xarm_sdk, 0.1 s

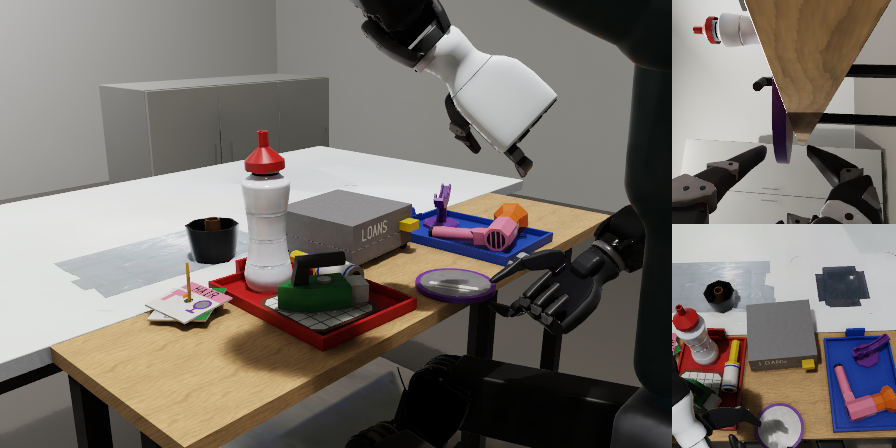R 251 12 1, 50 86 11, 6 9 -99, 29, tips 20 71 204, 17 119 202, 3 69 135, -20 76 137, -43 84 138. L 229 60 198, 24 -63 -74, -95 1 -32, 60, tips 4 74 186, 9 155 181, 20 97 133, 42 104 129, 65 111 125. Camera -164 746 349, 67 -68 -29, -72 -70 0
right.set_servo_cartesian([251.3, 12.2, 1.5, -83.9, -0.2, -30.5])
right.set_gripper_position(260)
right.move_thumb(20.3, 71.2, 203.7)
right.move_index(16.8, 119.4, 202.2)
right.move_middle(3.3, 68.6, 134.6)
right.move_ring(-20.2, 76.2, 136.6)
right.move_little(-43.2, 84.0, 137.8)
left.set_servo_cartesian([229.1, 59.6, 198.3, -156.5, -36.4, -105.3])
left.set_gripper_position(584)
left.move_thumb(4.4, 74.0, 186.5)
left.move_index(8.7, 154.6, 181.0)
left.move_middle(19.6, 96.9, 132.6)
left.move_ring(41.9, 103.9, 129.1)
left.move_little(64.7, 110.6, 125.2)

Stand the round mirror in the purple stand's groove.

right.set_servo_cartesian([256.8, 19.6, 3.4, -83.9, -0.2, -29.9])
right.set_gripper_position(322)
right.move_thumb(20.3, 71.9, 203.7)
right.move_little(-43.2, 84.1, 137.7)
left.set_servo_cartesian([229.2, 59.6, 198.3, -156.5, -36.4, -105.3])
left.set_gripper_position(601)
left.move_thumb(4.5, 74.7, 186.4)
left.move_index(8.8, 153.7, 181.1)
left.move_little(64.7, 110.6, 125.1)
